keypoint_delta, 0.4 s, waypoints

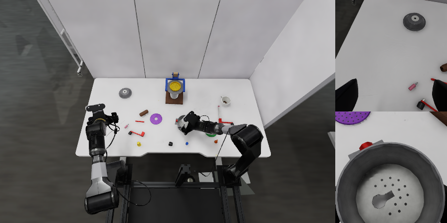R 115 986 445, -52 73 44, 66 2 75, 91. L -316 796 394, -17 74 65, 97 1 24, 84. Camera 1043, 1 88 47, 100 -1 0

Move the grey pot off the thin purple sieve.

R524523489527496546480493480 L500500500505501500496500499
